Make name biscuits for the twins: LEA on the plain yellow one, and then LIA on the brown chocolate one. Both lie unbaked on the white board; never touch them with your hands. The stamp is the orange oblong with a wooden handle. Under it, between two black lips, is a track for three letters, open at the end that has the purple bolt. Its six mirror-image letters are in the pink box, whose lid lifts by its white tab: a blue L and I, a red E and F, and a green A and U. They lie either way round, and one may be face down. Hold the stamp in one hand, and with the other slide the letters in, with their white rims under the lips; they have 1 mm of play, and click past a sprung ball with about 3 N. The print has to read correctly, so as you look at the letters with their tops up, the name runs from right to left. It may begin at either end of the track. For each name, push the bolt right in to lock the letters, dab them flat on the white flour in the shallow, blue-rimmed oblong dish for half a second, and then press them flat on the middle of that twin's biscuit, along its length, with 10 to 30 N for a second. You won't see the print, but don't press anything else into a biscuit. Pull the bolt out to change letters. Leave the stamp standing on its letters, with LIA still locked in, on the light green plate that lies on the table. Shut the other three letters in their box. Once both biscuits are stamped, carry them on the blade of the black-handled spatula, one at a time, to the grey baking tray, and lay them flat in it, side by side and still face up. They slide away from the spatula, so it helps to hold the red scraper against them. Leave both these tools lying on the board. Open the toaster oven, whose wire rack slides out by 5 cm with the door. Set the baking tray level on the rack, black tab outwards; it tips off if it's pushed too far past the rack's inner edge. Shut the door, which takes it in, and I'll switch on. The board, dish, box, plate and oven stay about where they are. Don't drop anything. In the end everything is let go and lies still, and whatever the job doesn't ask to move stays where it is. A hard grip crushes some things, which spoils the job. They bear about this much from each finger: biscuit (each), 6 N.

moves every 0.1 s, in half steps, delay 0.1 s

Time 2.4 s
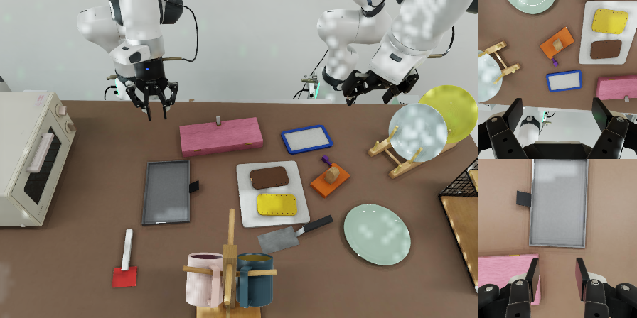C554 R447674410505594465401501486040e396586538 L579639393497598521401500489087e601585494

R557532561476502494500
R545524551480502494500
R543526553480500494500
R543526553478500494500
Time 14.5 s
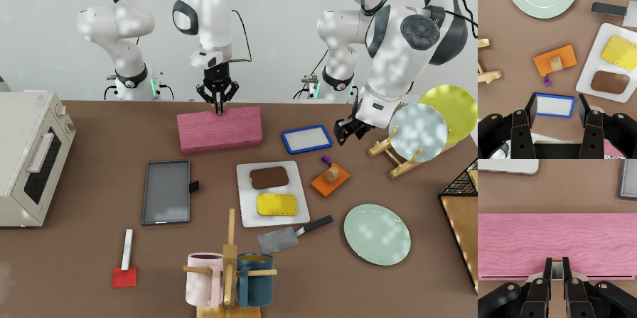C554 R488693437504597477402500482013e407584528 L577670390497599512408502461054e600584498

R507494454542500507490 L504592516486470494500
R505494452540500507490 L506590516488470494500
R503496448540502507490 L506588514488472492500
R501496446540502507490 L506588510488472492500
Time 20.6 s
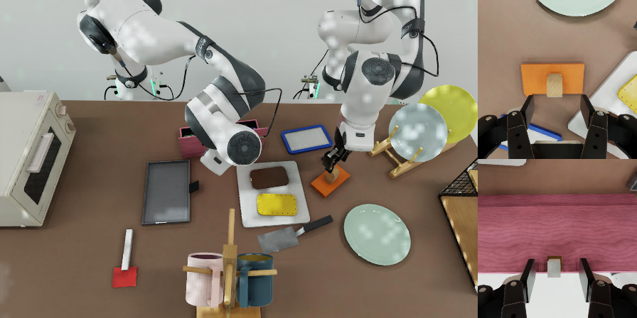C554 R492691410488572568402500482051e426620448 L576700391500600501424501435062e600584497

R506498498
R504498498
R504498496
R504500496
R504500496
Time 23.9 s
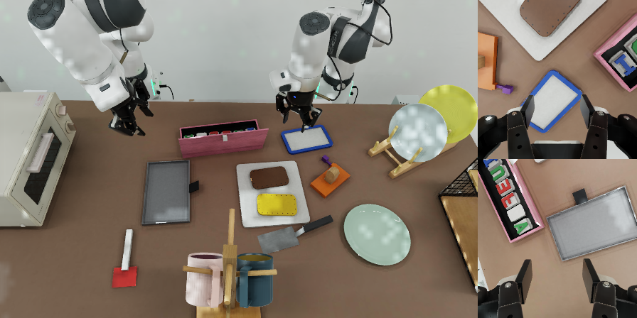C554 R443659390529595515477522405054e404583498 L547694424503600500421502561062e601582520

R424478499473472468500 L455480567500556506500
R426478499473472466500 L455480565500554508500
R426476499473472466500 L455480565500554508500
R430478501477474468500 L455480565502554508500
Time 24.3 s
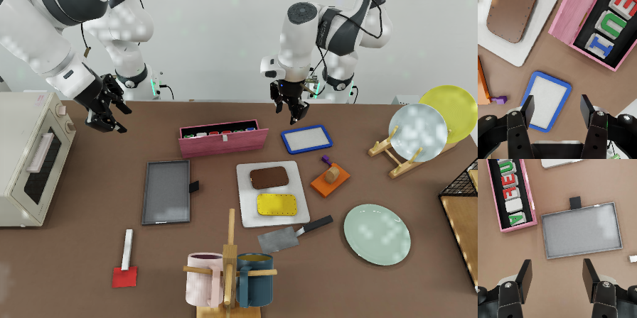C554 R433654388542590510497512401054e403582502 L541692431503600499440502580062e603583523

R436478505478476470500 L455480567502556506500
R458484509486486478500 L451482567502556506500
R478492510492494486500 L445482565502556508500
R494498512498500492500 L429486547502544508500
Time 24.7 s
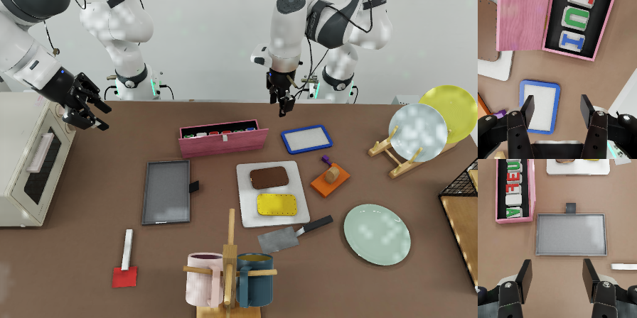C554 R423651387553585507512501401054e400582503 L534690439503600499468502595062e605583526

R502500512 L414490529502532508500
R500500512 L400492512502522508500
R500500510 L414498503502514506500
R498502510 L406506488504508506500
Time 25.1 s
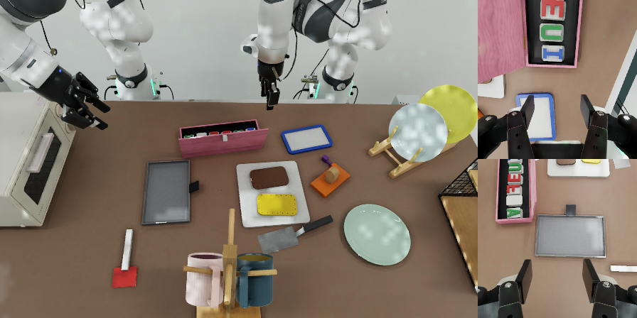C554 R424651387553584507512500401054e400582503 L526689443503600497480503598062e604583525

R496502510 L398514480506504506500
R496502508 L384516472504502506500
R498500506 L402516476
L398516474
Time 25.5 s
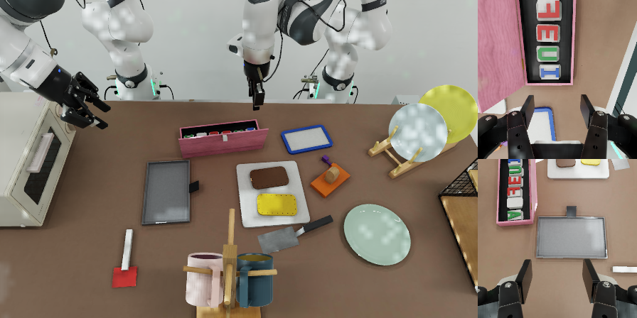C554 R423651388555583506511501401054e400582504 L515689442501600499483502599062e599583518

L396514472
L386512470
L404510474
L400514474
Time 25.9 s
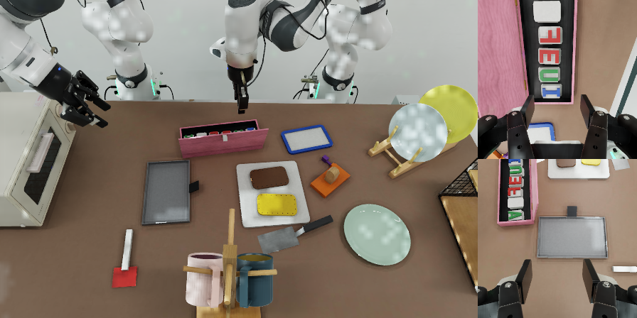C554 R423651389555583506511500401054e401582504 L502690438501600499483501599062e592584508

L398514472
L388514470
L406512478
L406524476
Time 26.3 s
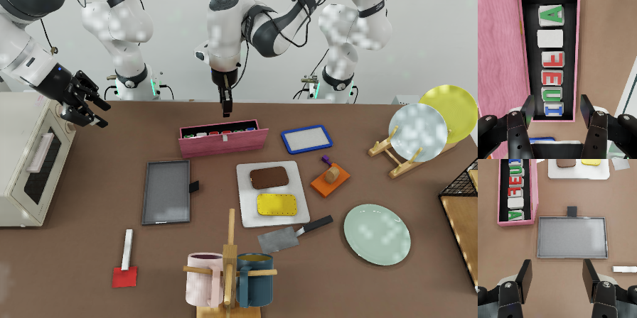C554 R423651389555583506511500401054e401582504 L492691436500600498483502599062e586586501

L408534475
R498502496 L400540472
R498502496 L418534479
R498502496 L438552481
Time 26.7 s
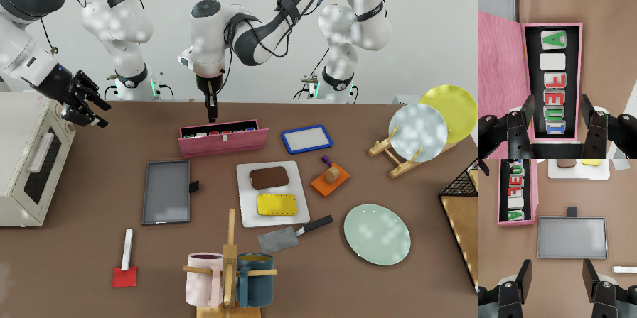C554 R423651389555583506511500401054e401582504 L481695432500600498483502599062e580590492

R498502496 L458562481
L470566482
L472562482
L472550484
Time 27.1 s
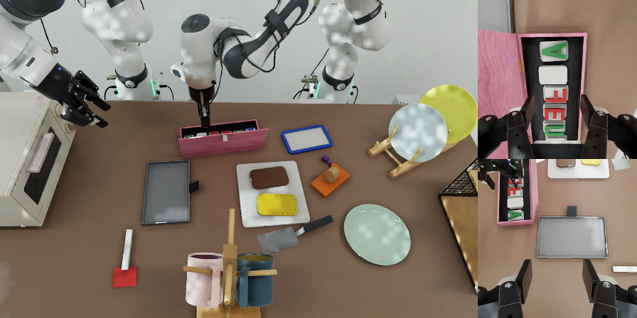C554 R423651389555583506511500401054e401582504 L477703431501600500484500599062e575594486

L474542486
L476536488
L478532490
L480530490
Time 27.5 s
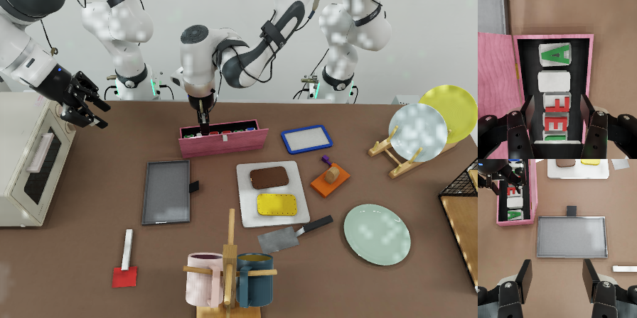C554 R423651389555583506510500401054e401582504 L476708430501600501484500599062e573596484

L480528492
L482528492
L482530492
L482526494
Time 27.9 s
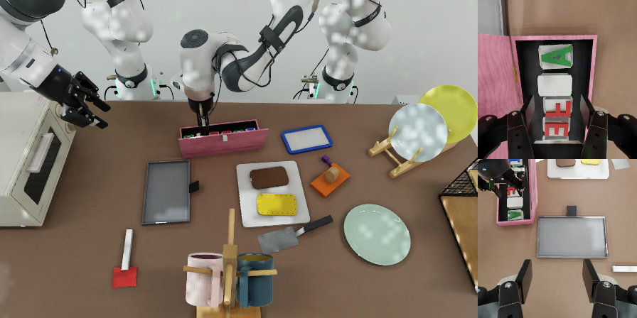C554 R423651389555583506510500401054e401582504 L476711430501600501483499599062e572597482

L482522494
L484516494
L484512494
L484510494
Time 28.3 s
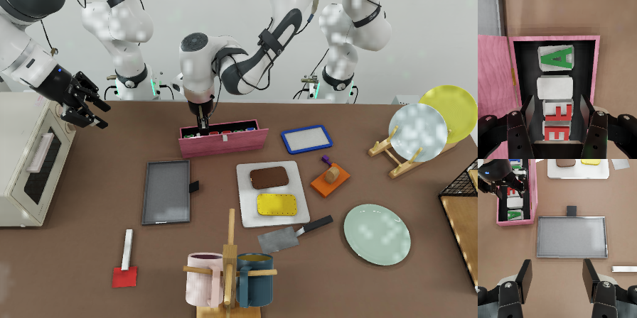C554 R423651389555583506511500401054e401582504 L476713430501600501483499599062e571598482

L484510494
L486508496
L490508498
L494504498
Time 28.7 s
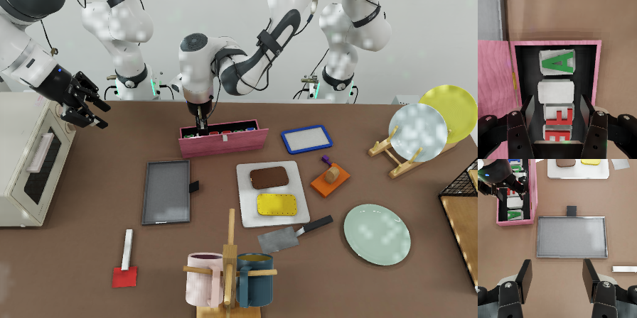C554 R423651389555583506511500401054e401582504 L474714429500600499483501599062e570598482

L498500498
L498498496
L500496496
hold
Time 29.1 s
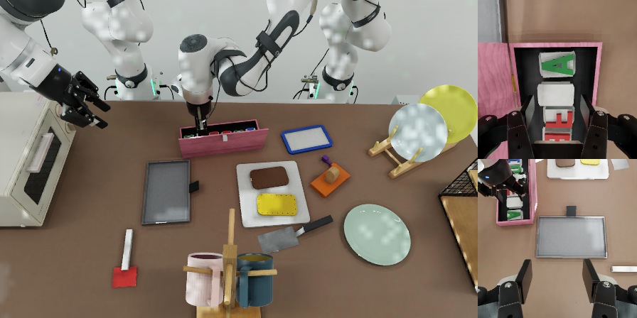C554 R423651389555583506511500401054e401582504 L474714429500600499483501599062e570598481

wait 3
L502510502
L502518502
L502522502
L502520502
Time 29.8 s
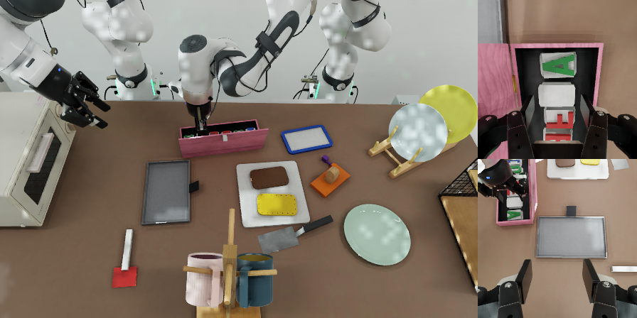C554 R423651389555583506511500401054e401582504 L474715429500600499483501599062e570598481

L500518500
L500518500
L500518500
L502520500
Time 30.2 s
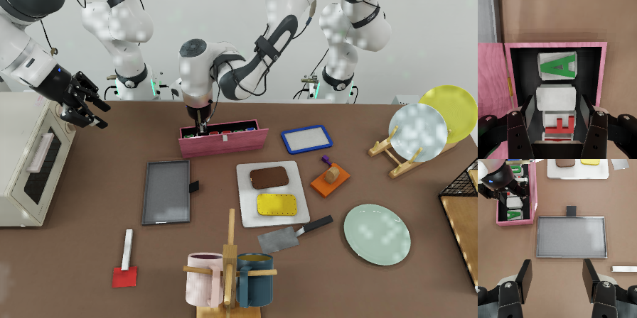C554 R423651389555583506511500401054e401582504 L474718429500600500483500599062e569599480

L502516502
L502510502
L502506502
hold
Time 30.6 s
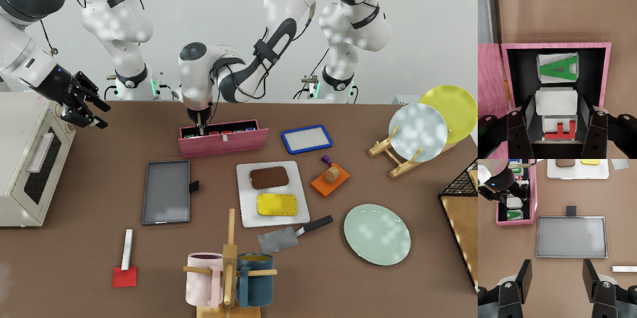C554 R423651388555583506511500401054e401582504 L474720429500600500483500599062e568600479

hold
hold
L504500502
L504500502
L504500502
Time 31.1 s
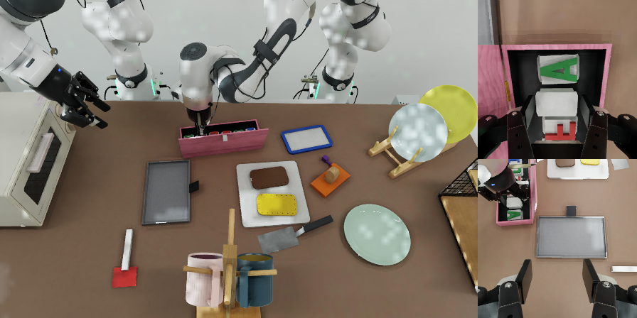C554 R423651388555583506511500401054e401582504 L473720429500600500483500599062e568600479

L504498502
L504498502
L504496502
L504496502
L504494500
L504494500
L502494500
L502494500
L502494502
L504496502
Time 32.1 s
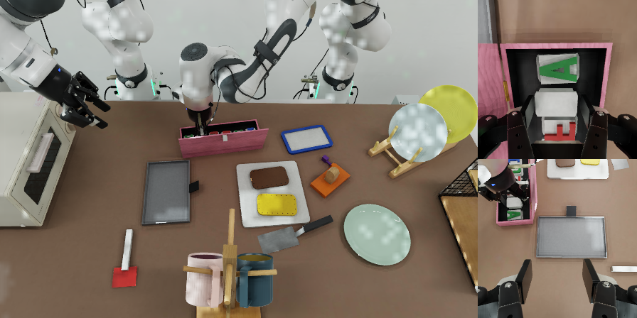C554 R423651388555583506511500401054e401582504 L474720429500600499483500599062e568600479

L504498502
hold
hold
hold
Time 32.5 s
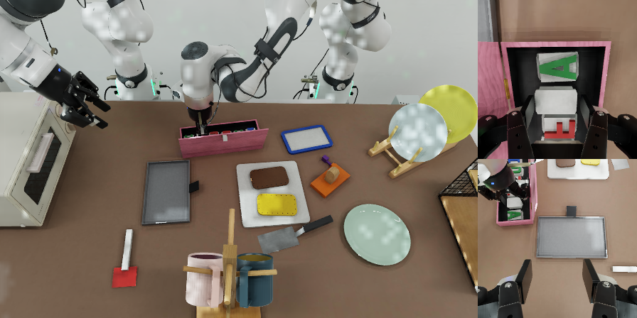C554 R423651389555583506511500401054e401582504 L474720429500600499483501599062e569600480

hold
hold
L498500500502500498460
L498500500502500498460
L498500500502500498460
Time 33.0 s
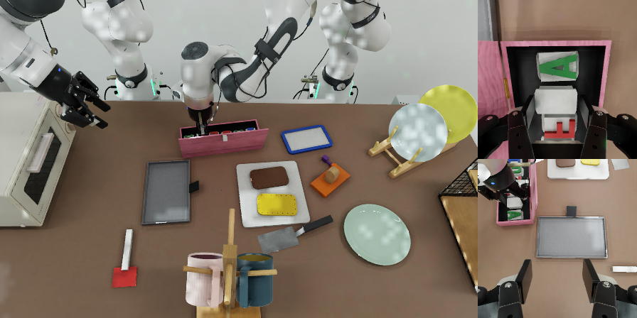C554 R423651389555583506511500401054e401582504 L474720429500600499483501599056e569600480

L498500500502500498460
L498500500502500498460
L498500500502500498460
hold
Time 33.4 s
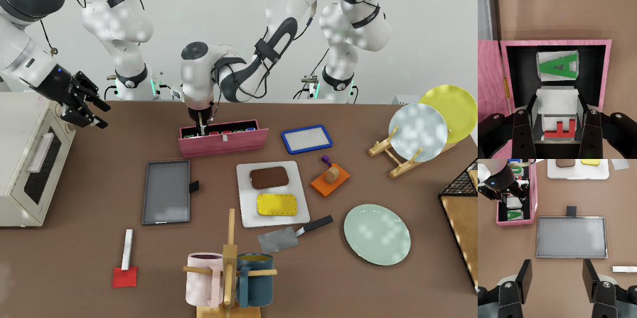C554 R423651389555583506511500401054e401582504 L475720429500600499483501599051e569600480

L496502500
L494502500
L494504500
L494474500
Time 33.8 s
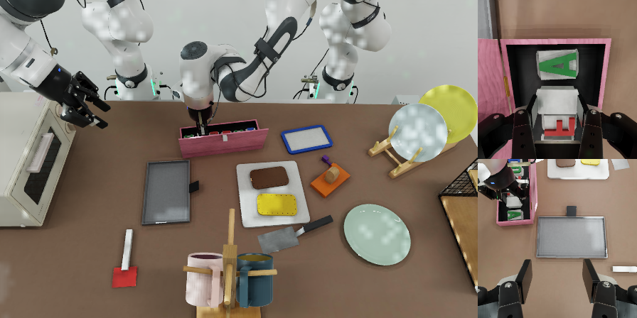C554 R423651389555583506511500401054e401582504 L475720429501600500483501599051e569600480

L496444502
L496442504
L498422510
L502410518
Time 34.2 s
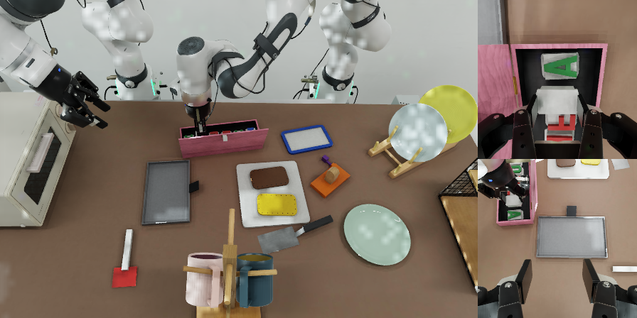C554 R423651389555584506511500401054e401582504 L473713428501600499483501598051e569599481

L506398520
L508414518
L512412514508502504490
L516414512514504506490
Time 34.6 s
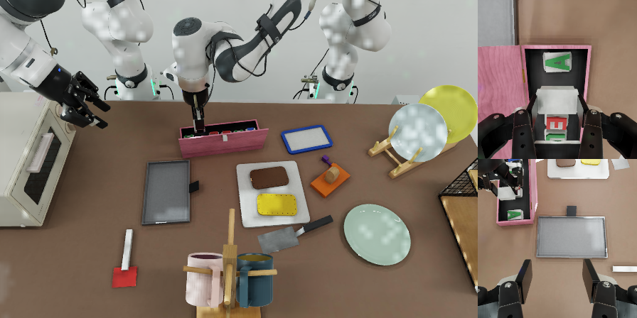C554 R423651389555584506511500401054e401582504 L473700430501600499481501598051e572596485

L518406508518506506490
L516428502514506506490
L524442494524510508490
L530454488538512511490
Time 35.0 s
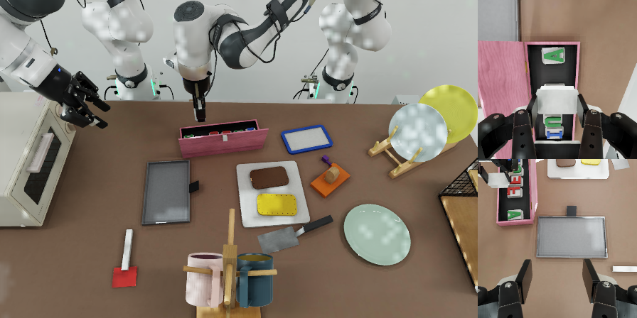C554 R423651389555584506511500401054e401582504 L475689430500600507483494598051e575594486

L536462481548514513490
L537464469552514515490
L527472462554514523490
L519478462554512527490
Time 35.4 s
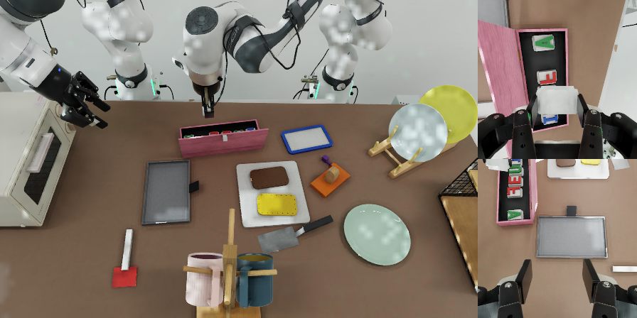C554 R423651389555584506511500401054e401582504 L483682428497595530489470595051e577595481

L513482462549510535490
L511480464545508541490
L513476466543506545490
L517470468541504547490
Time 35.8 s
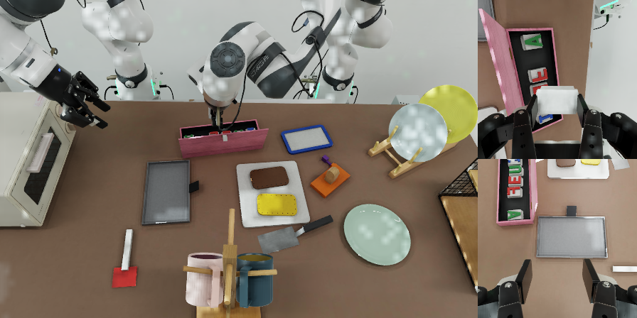C554 R423651389555584506511500401054e401582504 L486679424486586549497450587051e579598474

L519468466539502551490
L517466464535500553490
L517468464529496554490
L517470464523492556490
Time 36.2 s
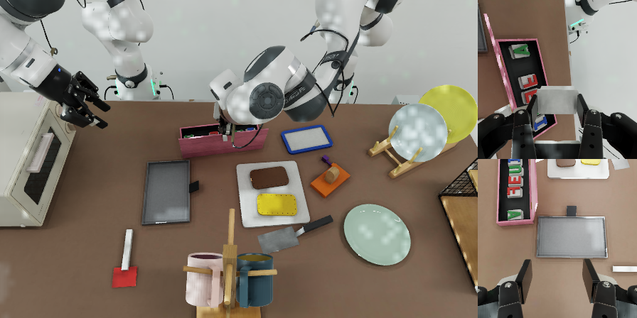C554 R423651389555584506511500401054e401582504 L491675420469570564510435576051e584601468

L517470466517488558490
L520474472515486558490
L524474476513484558490
L526476478513484558490
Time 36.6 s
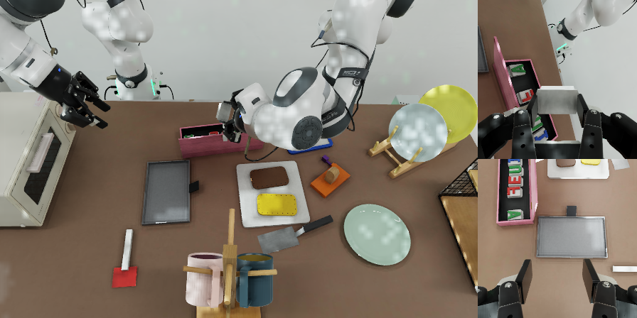C554 R423651389555584506511500401054e401582504 L494670413447550568525432569051e591602464

L528474478507480558490
L528474478503478556490
L528474478497474554490
L528474482493470552490
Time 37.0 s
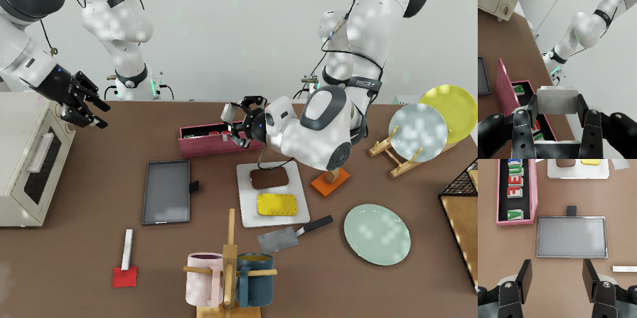C554 R423651389555584506511500401054e401582504 L497666409430530565538438569051e596602463

R530498502500500494500 L530474484489466550490
R558496503500500488500 L530474484487464546490
R588494503500500482500 L528480486485464540490
R608494504502500476500 L526484488485466534490
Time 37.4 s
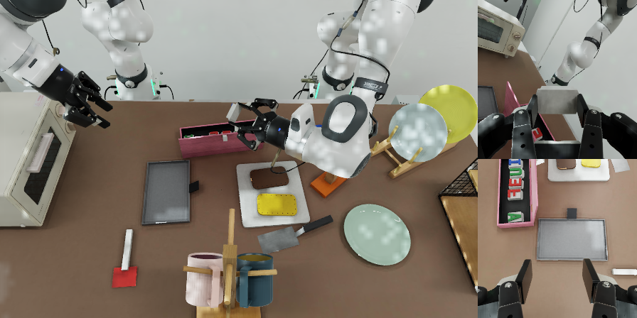C554 R428650389557582507511501401054e401582504 L501661405417511554543450575051e601600465

R610498506502502474500 L522490490488468530490
R610502506500502474500 L520492488488468528490
R608504504500504474500 L520492486488468528490
R604504504500506476500 L522492486488468526490
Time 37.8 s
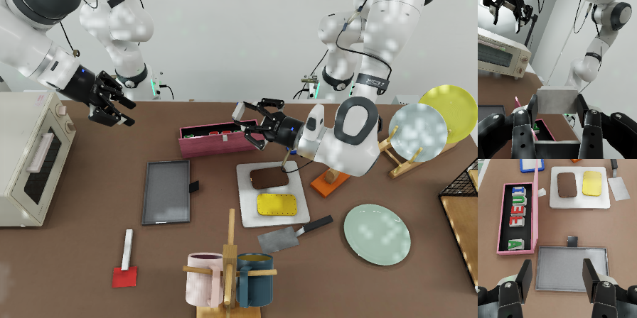C554 R441649390565576510513501401054e401582503 L503659403411501545541459581051e603598468

R604502504500506476500 L522492488486466524490
R606502504500506476500 L524490488484464522490
R604502504498506476500 L524490490482464520490
R604504504500506476500 L524490492482462516490
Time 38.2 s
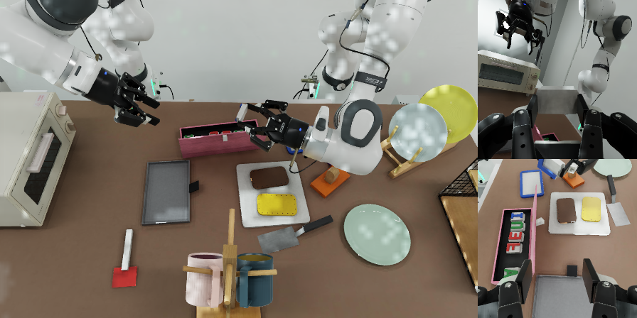C554 R458648390573567511514501401054e402582502 L505656399406488533535471589051e604596470

R604504504500506476500 L524490492482462516490
R602504504500506476500 L524494492482462514490
R600504502500508476500 L524496492482462514490
R600504502500506476500 L524498492482462514490
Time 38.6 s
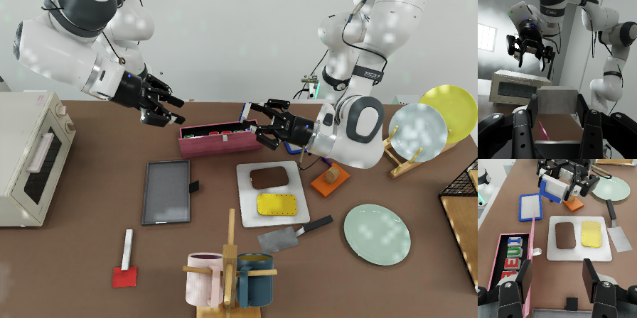C554 R472647391579560512514501401054e403582501 L507654397404481522525480595051e605594473

R598504502500506476500 L526498492484462514490
R598504502498506476500 L526498492484462514490
R594504502498506476500 L528496494484462514490
R586506501496506478500 L526496496486466512490
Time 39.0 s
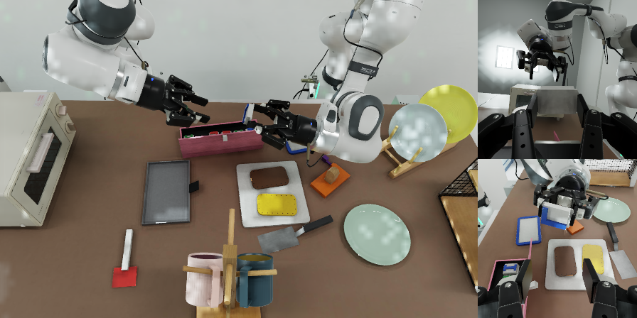C554 R486646392586550512513502401054e404583498 L509652395404473509512489599051e605593475

R568508499496506482500 L524498498488470508490
R554508499496506486500 L522500500490474506490
R544508497496506488500 L520500500490476504490
R540506497496506488500 L520502502492478504490
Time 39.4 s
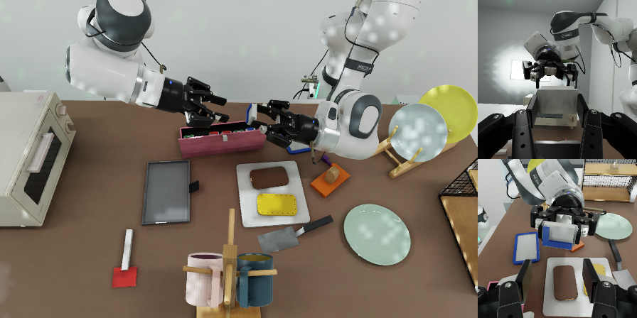C554 R498646393589543513513503401054e405583496 L511650393406466500501495600051e605592477

R536504495496506490500 L518504502494480502490
R530504494496504490500 L518506502494482502490
R528504492494504492500 L516506502496484500490
R526504490494506492500 L516504502496484500490
